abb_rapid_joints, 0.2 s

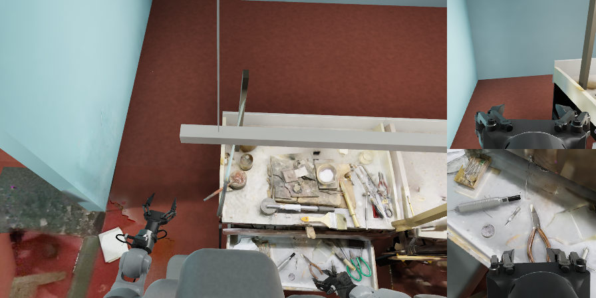R joints -8 -1 -103 94 58 14 -3, 170 -464 -148, 32 24 -92, 58 -82 -1, 59. L joints 98 -73 -34 -129 -12 18 2, 417 210 142, 95 -16 -28, -17 -98 -1, 89. Camera 41 -25 1294, 46 0 -89, 3 -100 1
T_ROB_R: MoveAbsJ [-8.4,-0.7,-103.4,93.7,57.8,13.8,-3.0], vmax, fine, tool0;
T_ROB_R: g_MoveTo 58.9;
T_ROB_L: MoveAbsJ [97.6,-73.0,-34.0,-129.0,-11.8,18.3,2.4], vmax, fine, tool0;
T_ROB_L: g_MoveTo 89.4;

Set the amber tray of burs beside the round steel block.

T_ROB_R: MoveAbsJ [-6.3,-0.7,-101.0,106.2,64.4,3.4,7.8], vmax, fine, tool0;
T_ROB_R: g_MoveTo 59.8;
